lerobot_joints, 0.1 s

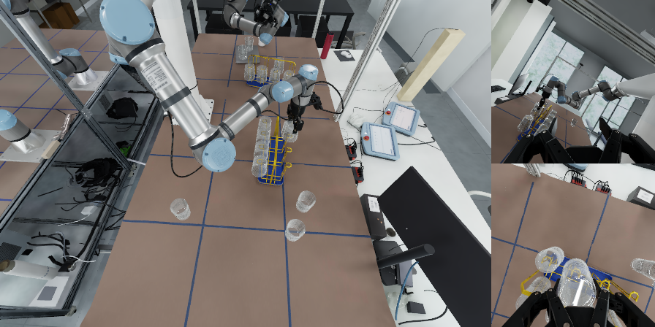R joints 61 -55 94 -104 128 21, 617 -344 229, 0 -1 -100, 28 -96 1, 72. L joints -61 -122 -89 -219 -127 -84, 456 174 520, -7 -100 3, -86 7 50, 88. Camera 403 -1122 1004, -2 57 -82, 100 5 1
{"right_j1.pos": 61.3, "right_j2.pos": -54.7, "right_j3.pos": 94.2, "right_j4.pos": -103.9, "right_j5.pos": 127.8, "right_j6.pos": 21.2, "right_grip.pos": 82, "left_j1.pos": -60.6, "left_j2.pos": -122.2, "left_j3.pos": -88.6, "left_j4.pos": -218.7, "left_j5.pos": -127.0, "left_j6.pos": -84.2, "left_grip.pos": 100}

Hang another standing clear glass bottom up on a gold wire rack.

{"right_j1.pos": 60.0, "right_j2.pos": -55.7, "right_j3.pos": 92.7, "right_j4.pos": -100.6, "right_j5.pos": 127.3, "right_j6.pos": 22.5, "right_grip.pos": 46, "left_j1.pos": -60.6, "left_j2.pos": -122.2, "left_j3.pos": -88.6, "left_j4.pos": -218.7, "left_j5.pos": -127.0, "left_j6.pos": -84.2, "left_grip.pos": 100}
